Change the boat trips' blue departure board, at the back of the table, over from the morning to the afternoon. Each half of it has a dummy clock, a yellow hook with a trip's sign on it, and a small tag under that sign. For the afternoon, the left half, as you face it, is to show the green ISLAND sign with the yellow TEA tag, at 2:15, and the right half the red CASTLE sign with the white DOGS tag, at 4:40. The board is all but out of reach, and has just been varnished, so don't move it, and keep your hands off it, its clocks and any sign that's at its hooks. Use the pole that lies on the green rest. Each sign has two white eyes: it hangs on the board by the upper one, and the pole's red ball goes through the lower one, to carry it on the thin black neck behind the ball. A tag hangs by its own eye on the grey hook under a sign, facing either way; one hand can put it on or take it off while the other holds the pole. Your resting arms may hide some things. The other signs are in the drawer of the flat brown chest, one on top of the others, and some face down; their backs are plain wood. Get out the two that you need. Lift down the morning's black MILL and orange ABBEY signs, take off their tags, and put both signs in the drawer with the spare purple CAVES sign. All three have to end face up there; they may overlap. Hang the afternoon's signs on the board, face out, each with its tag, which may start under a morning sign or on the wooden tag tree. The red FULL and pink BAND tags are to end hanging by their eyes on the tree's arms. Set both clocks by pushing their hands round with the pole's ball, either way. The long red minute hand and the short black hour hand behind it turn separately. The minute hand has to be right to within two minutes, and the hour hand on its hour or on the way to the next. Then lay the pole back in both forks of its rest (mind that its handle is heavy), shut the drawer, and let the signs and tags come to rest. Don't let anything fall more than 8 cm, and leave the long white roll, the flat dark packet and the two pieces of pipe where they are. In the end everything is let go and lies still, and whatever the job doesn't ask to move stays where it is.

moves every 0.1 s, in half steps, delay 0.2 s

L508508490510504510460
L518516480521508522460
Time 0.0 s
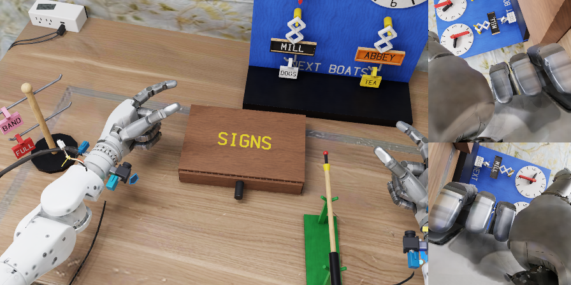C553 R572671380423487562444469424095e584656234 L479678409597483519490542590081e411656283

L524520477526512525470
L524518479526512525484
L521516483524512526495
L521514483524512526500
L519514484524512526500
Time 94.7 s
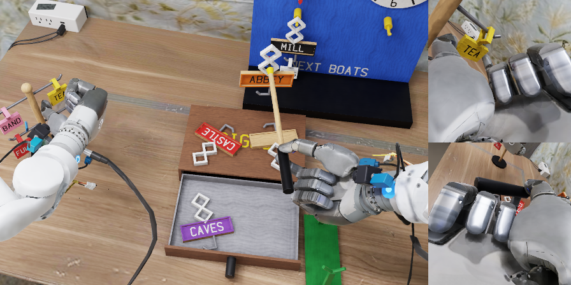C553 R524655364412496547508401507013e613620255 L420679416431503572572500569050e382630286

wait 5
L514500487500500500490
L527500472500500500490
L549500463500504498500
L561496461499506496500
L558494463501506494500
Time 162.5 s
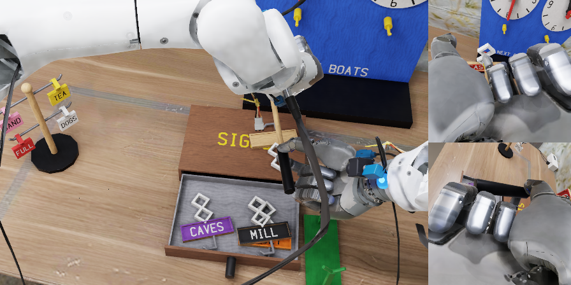C553 R524655364411508544495400507012e616606261 L509638406472511595578561516051e430580332

L434548499508490488500
L457534499505494495500
L456538497503492495500
L451536500506490491500
L434548499508490490500
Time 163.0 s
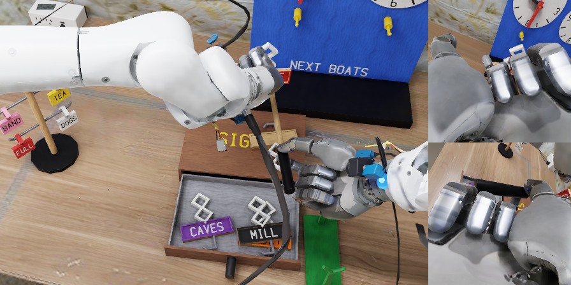C553 R524655364411508544495400507012e616606261 L498645406467508594581554524051e417587330

L456538497503494493500
L456538497503494493500
L451536500508492490500
L434550497506488491500
L456540495501492494500
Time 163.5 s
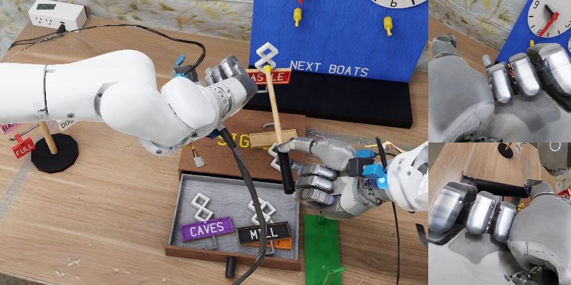C553 R524655364411508544495400507012e616606261 L484654407459504591583544535051e406595325

L457536499503494493500
L449536502508492490500
L434552497508490490500
L458540493503494495500
L458540494503492495500
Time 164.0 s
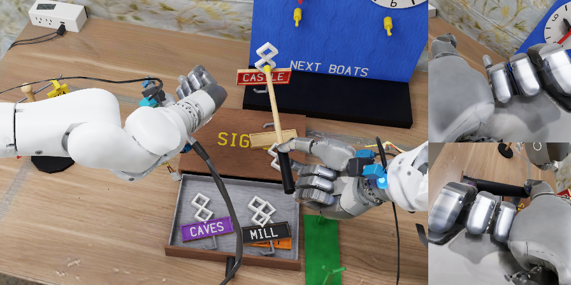C553 R524655364411508544495400507012e616606261 L473661408454502589583535543051e398600319

L451536500506492491500
L432550498506490491500
L453538498503492493500e478526474
L456538497503492493500e483526475
L449536500508492490500
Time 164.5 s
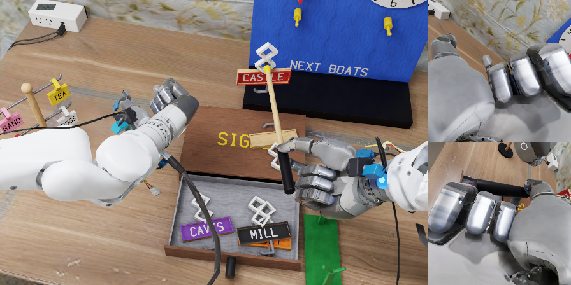C553 R524655364411508544495400507012e616606261 L461670407448501585582528550051e392606313

L433550500508488490500
L454540495503492495500
L456538497503494495500
L449538502506492491500
L433552500506488491500
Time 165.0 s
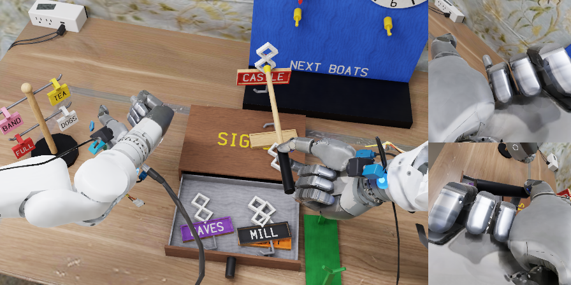C553 R524655364411508544495400507012e616606261 L449677408442500581580516558052e388612307

L456538495503494495500
L460540496503494495500
L455546501507492492500
L451556498507492492500
L470544494503496495500
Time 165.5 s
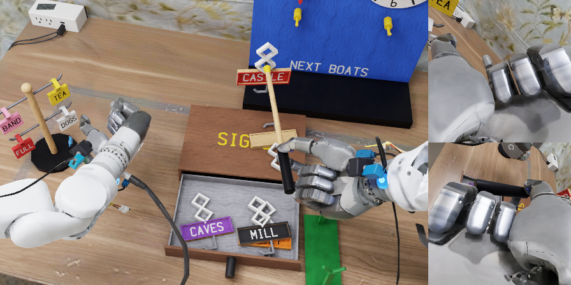C553 R524655364411508544495400507012e616606261 L436686409436499577576507564052e387616304

L478538494501496496500
L484532499
L482532500504498497500
L485526499
L489524498502498498500
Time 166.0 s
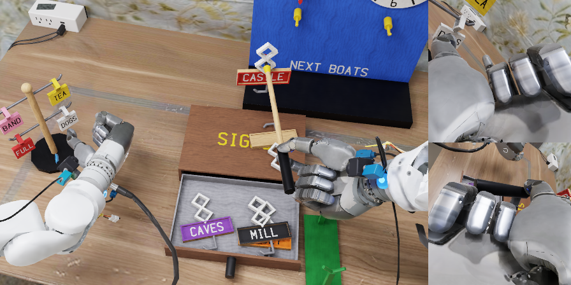C553 R524655364411508544495400507012e616606261 L430694409433500574574503567052e388621302

L494518499
L496514499
L496512501502500498500
L496512501
L496514501502498498500
